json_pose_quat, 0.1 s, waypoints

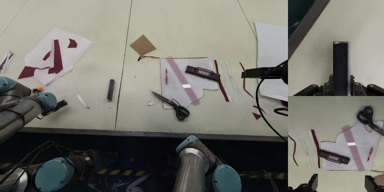R 368 -414 420, 48 -3 -87, 1 100 -2, 88. L 331 584 49, 0 -1 -100, 82 58 0, 30. Camera 114 -17 782, 40 2 -92, 3 -100 0
{"right": {"position": [0.368, -0.414, 0.420], "rotation": [0.250, 0.001, 0.968, -0.013], "gripper": 0.088}, "left": {"position": [0.331, 0.584, 0.049], "rotation": [0.001, 0.460, 0.888, -0.003], "gripper": 0.030}}

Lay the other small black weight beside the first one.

{"left": {"position": [0.354, 0.568, 0.050], "rotation": [0.001, 0.409, 0.913, -0.003], "gripper": 0.000}}
